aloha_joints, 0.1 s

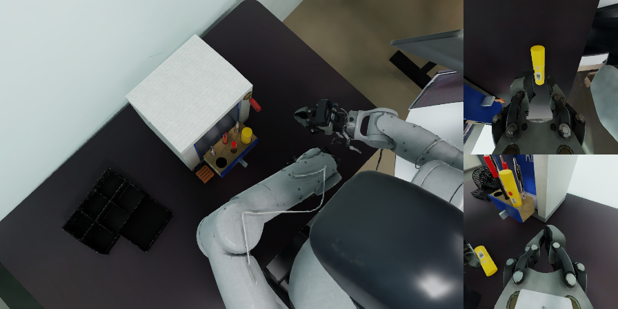R joints -122 -50 100 -117 -59 -20 1, 365 -253 153, 82 51 -27, 53 -85 0, 0. L joints -8 -111 31 -83 -4 3 -62, 215 -115 78, 1 7 -100, -99 16 0, 23. Camera 253 126 1334, 14 -13 -98, -70 -71 0
[-0.137, -1.932, 0.538, -1.454, -0.069, 0.060, -1.083, 0.19, -2.136, -0.874, 1.745, -2.045, -1.031, -0.358, 0.024, 0.00]

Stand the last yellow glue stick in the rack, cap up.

[-0.137, -1.932, 0.537, -1.454, -0.068, 0.060, -1.083, 0.23, -2.136, -0.874, 1.745, -2.045, -1.031, -0.358, 0.024, 0.00]
